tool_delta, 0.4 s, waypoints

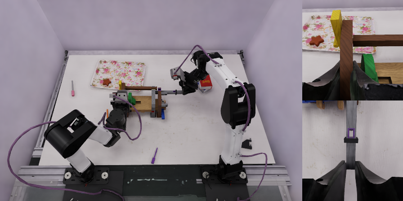R 169 843 580, -58 82 -2, -3 1 100, 13. L -131 826 538, 1 -1 100, 100 0 -1, 14. Camera 952, 0 85 53, 100 0 0

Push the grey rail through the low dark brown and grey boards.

R520500513501504499487 L501502500498500500486
